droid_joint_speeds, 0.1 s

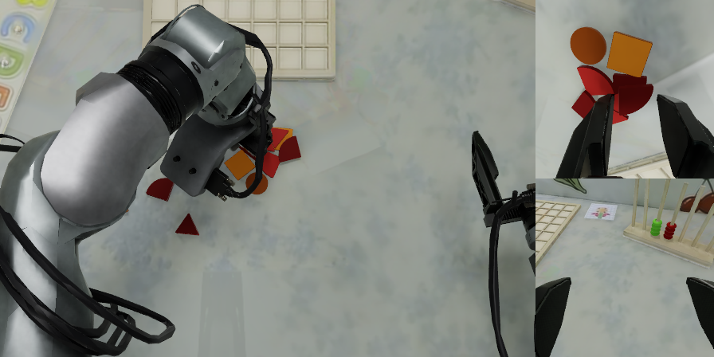R joints 5 -16 -24 -34 17 34 30, 275 -232 110, 93 19 -32, 20 -98 -1, 82. L joints -103 19 -112 48 58 -66 2, 284 33 19, -9 -12 -99, 59 79 -15, 30. Camera 151 5 686, 13 1 -99, 3 -100 0

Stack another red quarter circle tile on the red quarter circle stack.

[0.00, 0.00, 0.00, 0.00, 0.00, 0.00, 0.00, 0.00, 0.00, 0.00, -0.01, 0.01, 0.02, 0.01, 0.03, 0.63]
